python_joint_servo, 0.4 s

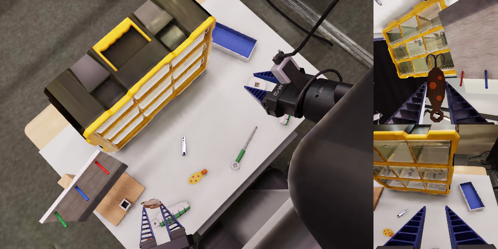R joints 47 -22 14 -143 -10 31 -87, 247 -204 266, 81 16 -57, 16 -99 -6, 38. L joints 31 48 -47 -107 45 -43 -45, 204 163 250, 89 -39 -23, 44 87 24, 35. Camera 178 82 1016, 14 -14 -98, -71 -71 0
right.servo_j([0.821, -0.382, 0.252, -2.504, -0.171, 0.533, -1.517])
right.gripper.move(0.038)
left.servo_j([0.533, 0.837, -0.814, -1.860, 0.778, -0.747, -0.787])
left.gripper.move(0.035)

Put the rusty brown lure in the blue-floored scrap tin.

right.servo_j([0.915, -0.761, 0.268, -2.403, -0.593, 0.181, -1.268])
right.gripper.move(0.037)
left.servo_j([0.264, 0.718, -1.029, -1.603, 0.487, -0.737, -0.742])
left.gripper.move(0.000)
